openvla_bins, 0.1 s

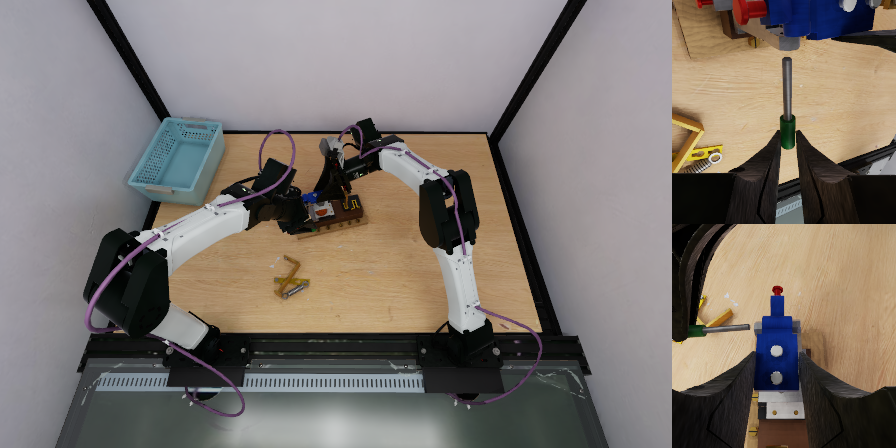R -48 -84 870, -92 38 7, -26 -76 59, 34. L -66 4 831, 41 7 91, 82 -46 -34, 11. Camera 849, 0 -50 -86

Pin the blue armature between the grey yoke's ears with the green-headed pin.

128 128 128 127 128 128 57 128 128 128 128 128 128 0
